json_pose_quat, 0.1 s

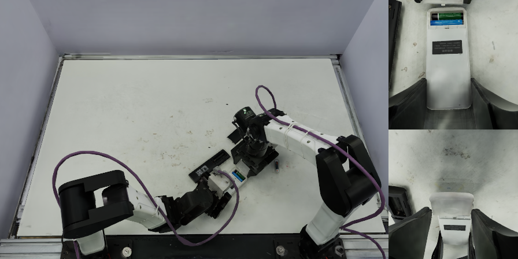R 250 -137 41, 7 -4 -100, -76 -65 -3, 50. L 170 -53 19, 58 -67 -47, -75 -66 0, 54. Camera -153 26 947, 51 0 -86, -1 -100 0
{"right": {"position": [0.250, -0.137, 0.041], "rotation": [0.002, 0.908, -0.417, 0.042], "gripper": 0.050}, "left": {"position": [0.170, -0.053, 0.019], "rotation": [0.215, 0.781, -0.352, 0.470], "gripper": 0.054}}

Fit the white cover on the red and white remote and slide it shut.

{"right": {"position": [0.249, -0.137, 0.038], "rotation": [0.008, 0.908, -0.417, 0.040], "gripper": 0.038}, "left": {"position": [0.162, -0.036, -0.004], "rotation": [0.187, 0.795, -0.375, 0.438], "gripper": 0.020}}
